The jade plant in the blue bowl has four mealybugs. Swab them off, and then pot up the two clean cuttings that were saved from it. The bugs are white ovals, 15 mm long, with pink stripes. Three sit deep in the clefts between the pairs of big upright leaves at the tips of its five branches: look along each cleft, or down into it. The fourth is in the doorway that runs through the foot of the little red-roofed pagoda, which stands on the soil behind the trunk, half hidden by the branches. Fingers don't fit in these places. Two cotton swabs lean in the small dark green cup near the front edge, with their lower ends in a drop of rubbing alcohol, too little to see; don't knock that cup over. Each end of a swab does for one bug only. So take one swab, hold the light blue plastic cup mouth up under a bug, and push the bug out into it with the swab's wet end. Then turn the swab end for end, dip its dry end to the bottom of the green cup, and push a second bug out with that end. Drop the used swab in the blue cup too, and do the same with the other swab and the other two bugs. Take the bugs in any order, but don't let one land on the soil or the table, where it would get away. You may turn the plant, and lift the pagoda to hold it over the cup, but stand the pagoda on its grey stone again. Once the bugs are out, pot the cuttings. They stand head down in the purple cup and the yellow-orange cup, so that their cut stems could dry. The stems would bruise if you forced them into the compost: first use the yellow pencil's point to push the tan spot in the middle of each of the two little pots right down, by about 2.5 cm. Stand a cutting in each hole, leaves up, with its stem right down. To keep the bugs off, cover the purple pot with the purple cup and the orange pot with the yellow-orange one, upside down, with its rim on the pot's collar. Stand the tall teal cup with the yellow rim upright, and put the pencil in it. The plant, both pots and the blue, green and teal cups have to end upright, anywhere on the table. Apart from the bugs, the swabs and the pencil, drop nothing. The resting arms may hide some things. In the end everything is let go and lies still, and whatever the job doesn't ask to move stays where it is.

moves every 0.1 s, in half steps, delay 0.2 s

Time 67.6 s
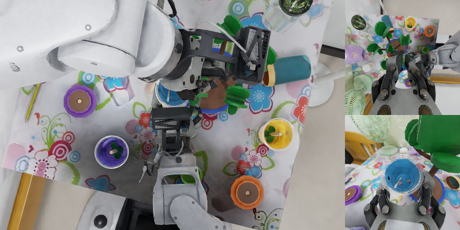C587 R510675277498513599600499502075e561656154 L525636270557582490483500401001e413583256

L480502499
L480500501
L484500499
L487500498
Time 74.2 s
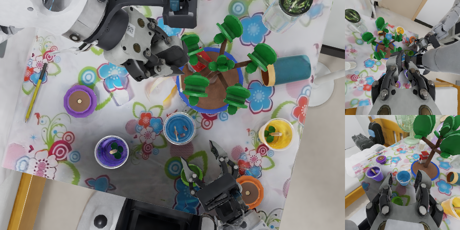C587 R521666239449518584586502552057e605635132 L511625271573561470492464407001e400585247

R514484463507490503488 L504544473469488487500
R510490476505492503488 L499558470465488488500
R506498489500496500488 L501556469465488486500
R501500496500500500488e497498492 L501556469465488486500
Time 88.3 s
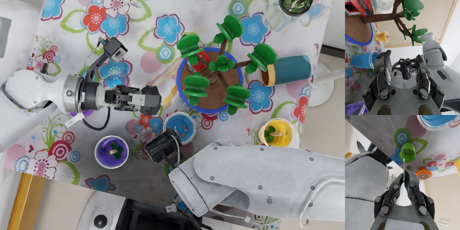C587 R521682221499598482580511559002e598600222 L503664266600496493496400498059e397626219

R520514448492502514500 L511512514465482498500
R516536453492504514500 L512510512465482496500
R513536467495504509500 L514510512465484496500
R508524478 L512512510465484496500
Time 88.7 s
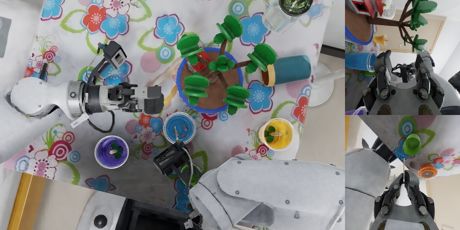C587 R524684214490597480579520558002e604601217 L504667270600494507492402520059e398628216

R503510491 L512510512465482496500
R501504496 L512512510465482496500
L512510512465484496500
L512510512465484496500
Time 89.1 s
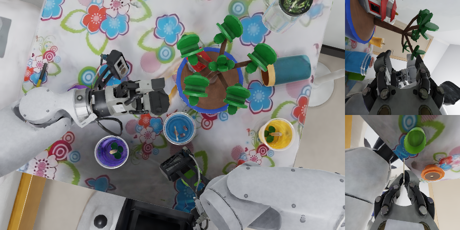C587 R525687211488597479579522557002e607604214 L506670273598495521486411543059e398630213

L513508514467482496500e506516475
L512510512465482496500e507516472
L511508514465482496500
L511508514467482496500
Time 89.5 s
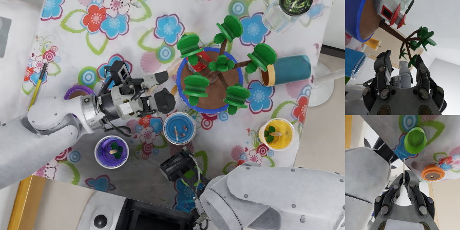C587 R525687211488597479579522557002e607604214 L509673276594500533478425562059e399632210

L513508514467482496500
L512510512465484496500
L512508512465484496500
L513508514465482496500
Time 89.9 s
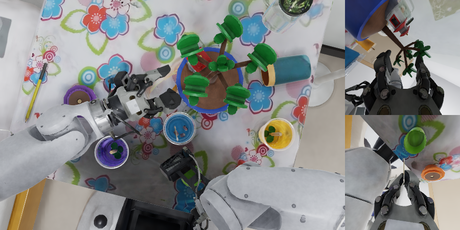C587 R525687211488597479579522557002e607604214 L510676279589508544468443576059e400634206

Re497490505 L512508512465482496500
Re497490507 L512508512467484496500
L512508512467484496500e519518481
L513510514465482496500e523520480
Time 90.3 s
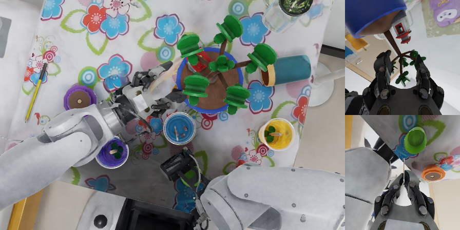C587 R525687211488597479579522557002e607603214 L512678281584517551458462582059e402636204

L512508512467482496500
L510504510473486496500
L508502509479490495500
L508504509479490497500
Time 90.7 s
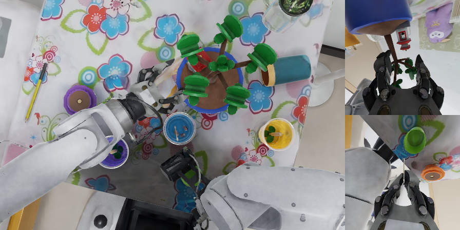C587 R525687211488597479579522557002e607602215 L514681284578529556446485583059e406640201

L508506509477490498500
L508498509485492496500
L506498509489494498500
L505500505490494500500
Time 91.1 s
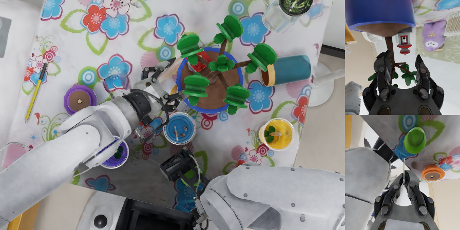C587 R525687211488597479579522557002e607602215 L515683285575536556441496581059e408641201

L503496506494496499500
L502494502
hold
hold
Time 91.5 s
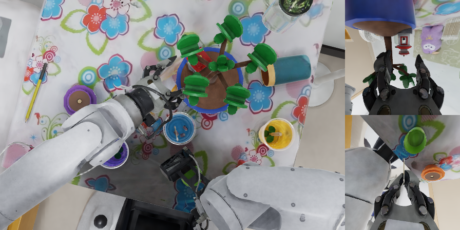C587 R525687211488597479579522557002e607602215 L516683286573538556439501579059e410642201

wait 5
L505500503
L507500507
L515500514
L521504517500502500500
L525502516
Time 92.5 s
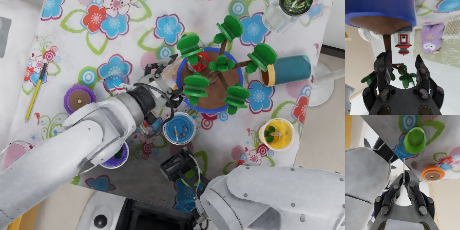C587 R525687211488597479579522557002e607602215 L517683287573538556439501579059e411643202

L521502515
L518502513
L512502508
L509502507
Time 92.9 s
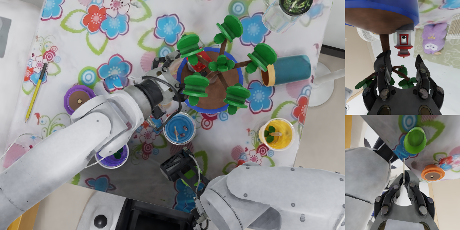C587 R525687211488597479579522557002e607602215 L521682291574538556439501579059e415644205

L511504506
L514504508
L509504505
L507504503
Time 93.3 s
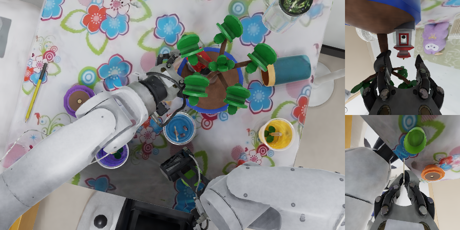C587 R525687211488597479579522557002e607602215 L524682292574538556439501579059e417645206

L507504503
L504504501500500502492
L502502500500500502492
L500502500500500500484
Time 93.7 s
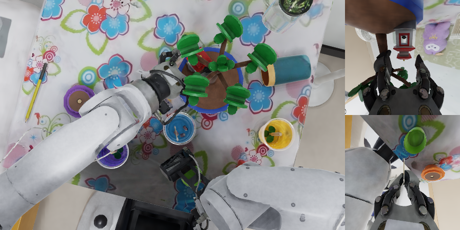C587 R525687211488597479579522557002e607602215 L525682293574538556439501579058e418645207

L500502500500500500484
L502502500500500500484
L502502500500502500484
L500502500500502500484
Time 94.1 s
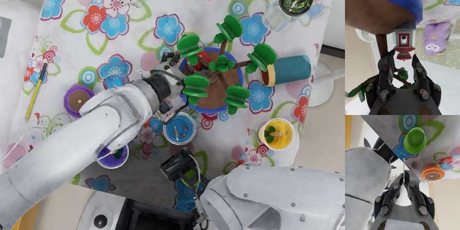C587 R525687211488597479579522557002e607602215 L525683293574538556439501579037e418645207

L500502500500500500492
L500502500500500500492
L500502500500500500492
hold
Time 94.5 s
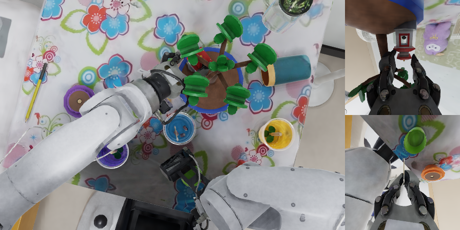C587 R525687211488597479579522557002e608602214 L525683293574538555440501580036e418645207

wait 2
R511496504503498504500 L498498500
R520494509505494505500 L496494501
R536490520514490508500 L486490502
R543488525520486513500 L478486502
R541486526525484516500 L466490504
